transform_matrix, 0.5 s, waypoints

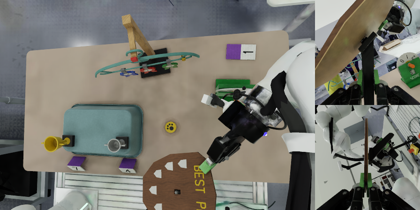R 347 -235 356, -74 65 -15, -16 -39 -91, 7. L 255 -143 268, 96 -18 23, -7 -91 -41, 21. Camera 467 -210 860, 5 19 -98, 1 -98 -19
right matrix: 0.649 -0.159 -0.744 0.347 0.650 -0.393 0.651 -0.235 -0.396 -0.906 -0.151 0.356; gripper: 0.007
left matrix: -0.281 -0.068 0.957 0.255 -0.376 -0.910 -0.176 -0.143 0.883 -0.409 0.230 0.268; gripper: 0.021

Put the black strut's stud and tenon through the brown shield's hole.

right matrix: 0.650 -0.158 -0.744 0.347 0.650 -0.393 0.651 -0.235 -0.395 -0.906 -0.153 0.352; gripper: 0.000
left matrix: -0.281 -0.068 0.957 0.255 -0.377 -0.910 -0.175 -0.143 0.883 -0.410 0.230 0.268; gripper: 0.000
